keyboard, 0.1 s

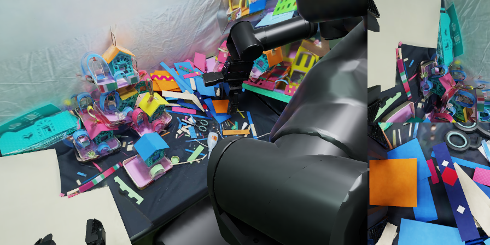R 293 791 628, 7 100 -4, -19 5 98, 73. L -199 653 104, -28 58 77, 93 -4 37, 82. Camera 805, 11 83 55, 99 -13 0

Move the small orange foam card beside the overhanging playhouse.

R> d9 r4 s3 i1 q3 l1 x1
